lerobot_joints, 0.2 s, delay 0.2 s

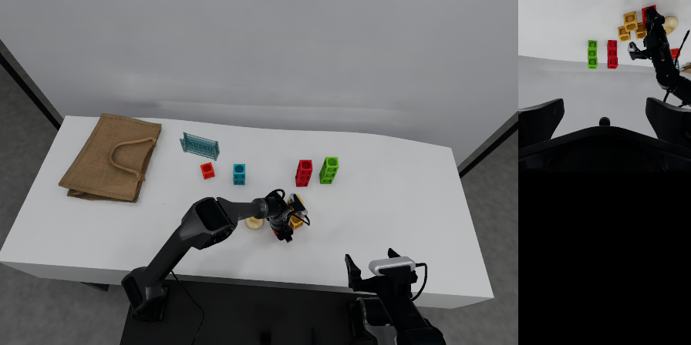R joints 0 1 -29 8 62 -6, 105 -263 342, 85 19 -49, -21 98 1, 100. L joints -52 138 -88 0 38 5, 278 -63 29, 8 -12 -99, 84 54 0, 52. Camera -121 2 1101, 50 2 -86, 7 -100 2
{"right_j1.pos": 0.4, "right_j2.pos": 0.7, "right_j3.pos": -29.1, "right_j4.pos": 8.3, "right_j5.pos": 62.2, "right_j6.pos": -6.1, "right_grip.pos": 100, "left_j1.pos": -52.1, "left_j2.pos": 137.6, "left_j3.pos": -87.7, "left_j4.pos": 0.1, "left_j5.pos": 38.3, "left_j6.pos": 5.5, "left_grip.pos": 53}

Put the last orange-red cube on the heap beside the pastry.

{"right_j1.pos": 0.4, "right_j2.pos": 0.7, "right_j3.pos": -29.1, "right_j4.pos": 8.3, "right_j5.pos": 62.2, "right_j6.pos": -6.1, "right_grip.pos": 100, "left_j1.pos": -49.8, "left_j2.pos": 130.2, "left_j3.pos": -86.3, "left_j4.pos": -0.5, "left_j5.pos": 43.4, "left_j6.pos": 8.5, "left_grip.pos": 59}
